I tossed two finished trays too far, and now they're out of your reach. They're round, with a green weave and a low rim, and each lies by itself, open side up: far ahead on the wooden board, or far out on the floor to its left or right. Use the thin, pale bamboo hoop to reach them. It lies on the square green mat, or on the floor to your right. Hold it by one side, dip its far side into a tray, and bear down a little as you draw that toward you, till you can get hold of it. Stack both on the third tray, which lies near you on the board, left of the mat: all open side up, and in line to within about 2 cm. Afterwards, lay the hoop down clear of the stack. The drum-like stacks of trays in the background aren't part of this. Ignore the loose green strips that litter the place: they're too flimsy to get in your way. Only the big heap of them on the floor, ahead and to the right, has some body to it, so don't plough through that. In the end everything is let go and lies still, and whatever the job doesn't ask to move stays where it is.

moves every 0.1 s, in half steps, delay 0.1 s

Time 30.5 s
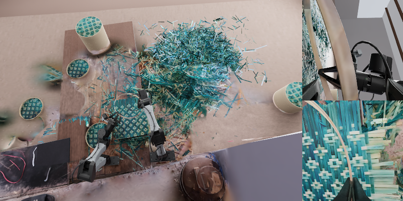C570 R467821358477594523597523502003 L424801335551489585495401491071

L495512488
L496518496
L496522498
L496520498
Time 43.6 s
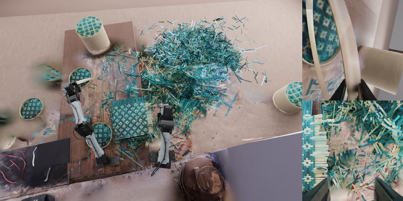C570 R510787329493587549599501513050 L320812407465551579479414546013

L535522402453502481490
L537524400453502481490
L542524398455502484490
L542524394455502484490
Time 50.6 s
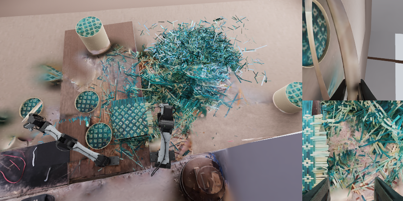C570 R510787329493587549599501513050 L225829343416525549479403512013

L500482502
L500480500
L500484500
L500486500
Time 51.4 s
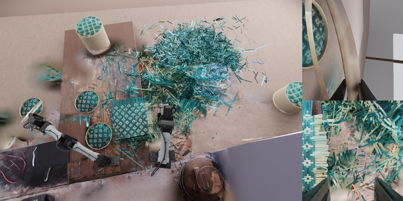C570 R510787329493587549599501513050 L224828343416522549480403511013

hold
L502508500
L502518502498500498490
L500540502496500496490
L498562504496500494490
L500578504493500490490
L502592502491500487490
L508584498489500481490
L514566497485500479490
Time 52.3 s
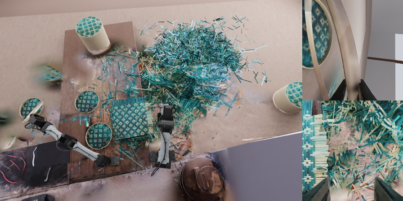C570 R510787329493587549599501513050 L224833343416525549478403512013

L523546491483500473490
L531530490482498471490
L543520484478496465490
L553516479474496459490
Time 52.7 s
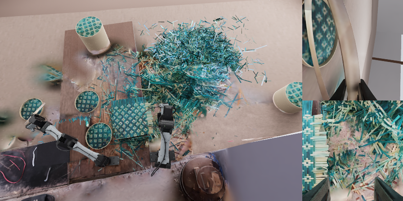C570 R510787329493587549599501513050 L226834342418532547472405516013

L563514475474494457490
L572516474474492455490
L576518472474488455490
L580522470476486455490
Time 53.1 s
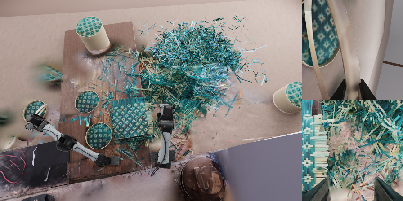C570 R510787329493587549599501513050 L233829339422546542459411522013

L580524466478484457490
L582524462478482457490
L582528456478480457490
L585530454478478459490
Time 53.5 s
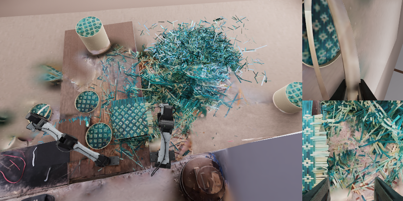C570 R510787329493587549599501513050 L240826337426557535448418523013

L587530451480476461490
L589532447482474461490
L589532447484472463490
L585532446484472467490
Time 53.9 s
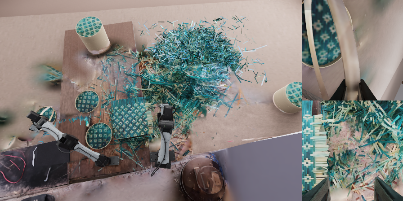C570 R510787329493587549599501513050 L250824332430567526436426520013

L577532450486476471490
L571532454485478475490
L554532463487484479490
L540534472487490483490
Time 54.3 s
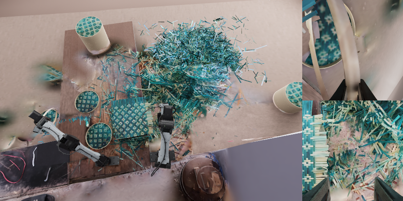C570 R510787329493587549599501513050 L258823328433572518429431514013

L531534480489494485490
L529534482487496485490
L531520480489498487490
L533508480491498489490
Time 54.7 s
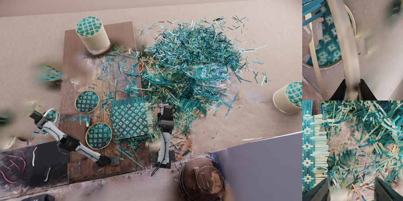C570 R510787329493587549599501513050 L258823327433573516428432512013

L539472476494498494490
L542438472498498500490
L546402470504498506490
L546372470507498514490
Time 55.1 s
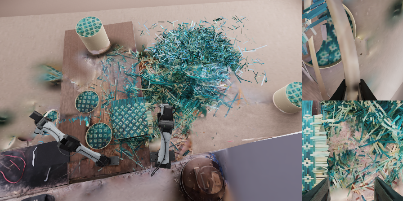C570 R510787329493587549599501513050 L262819324434574515427432512013

L546366470511498519490
L546378470509500517490
L539412474507500512490
L531438480504500508490
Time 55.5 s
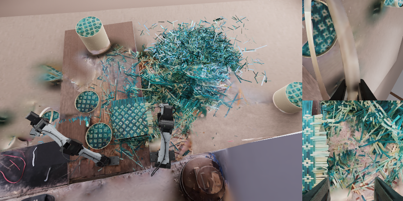C570 R510787329493587549599501513050 L268797320427565520435424507013

L521476487
L510494493
L508506494
L508506496
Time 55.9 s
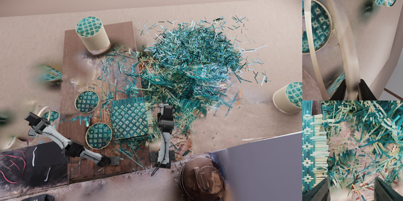C570 R510787329493587549599501513050 L270791319425562521437422505013

L508506496
L506504496
L506504496
L506500498
L504498498
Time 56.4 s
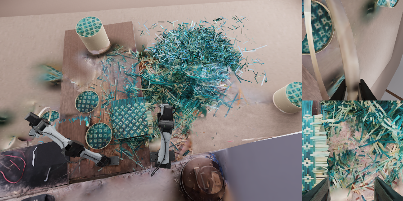C570 R510787329493587549599501513050 L271792318425563520436423506013

L502494498
L500494498
L500496500
hold
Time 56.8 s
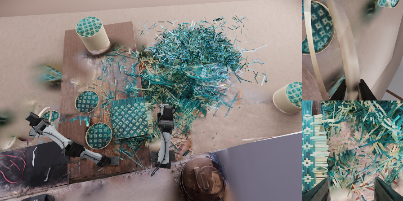C570 R510787329493587549599501513050 L271792318425563520436423506013

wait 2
L508502530502508502490
L519504559502518502490
L538508606504534504490
L553510641506546504490
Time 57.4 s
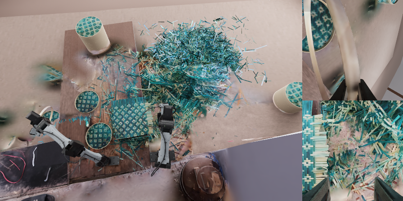C570 R510787329493587549599501513050 L274792322426563523437423509013

L565518664506554504490
L573524674506558504490
L579532676506560506490
L585536677506560506490
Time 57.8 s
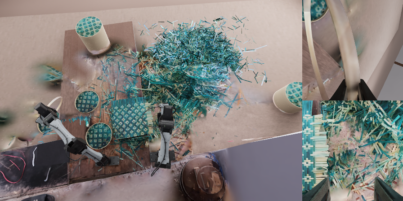C570 R510787329493587549599501513050 L286791345433560543444421523013

L595532669508560506490
L603528666510560507490
L612522658512560509490
L620520653512560509490
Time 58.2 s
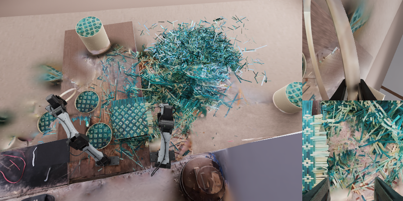C570 R510787329493587549599501513050 L304795369447558562455419537013

L630516645514560509490
L637516638514560509490
L645516628516560509490
L650514622516560509490
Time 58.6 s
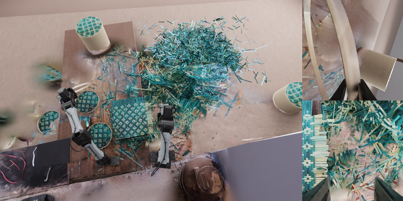C570 R510787329493587549599501513050 L326798389466554577470416546013

L656514613516560509490
L661518605516560509490
L667518593518558509490
L674516585518558509490
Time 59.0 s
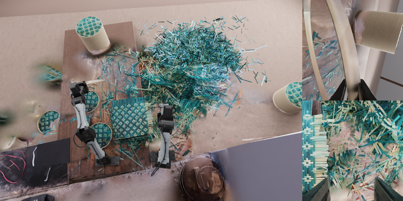C570 R510787329493587549599501513050 L351800403488549586487413548013

L662522575518554509490
L651534566516552507490
L611560550512540505490
L578578538508530504490
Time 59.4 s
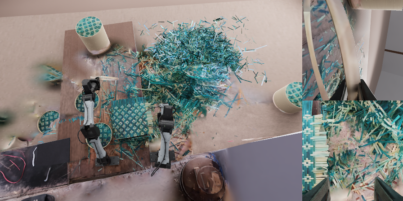C570 R510787329493587549599501513050 L378802412510544589503410544013

L537602512502518504490
L510620495496512504490
L494626466492508502490
L483610439488506503490
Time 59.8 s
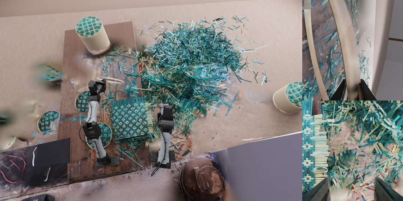C570 R510787329493587549599501513050 L385815413518543588508410543013

L478626421480502503490
L470652416470500502490
L470676424466500500490
L472692428462498500490
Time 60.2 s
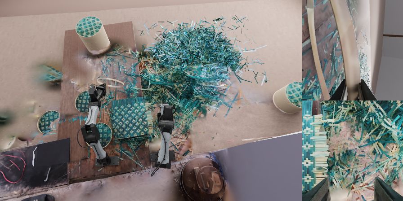C570 R510787329493587549599501513050 L384819404519536591512407535013

L475706435458498500490
L477714437456498500490
L477716441454498498490
L477724439452496497490
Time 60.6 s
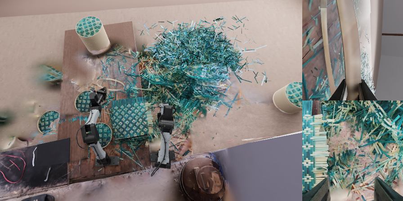C570 R510787329493587549599501513050 L383828400519534592513406532014

L479724443450496497490
L483722443450496497490
L491692447452498495490
L496656454458498496490
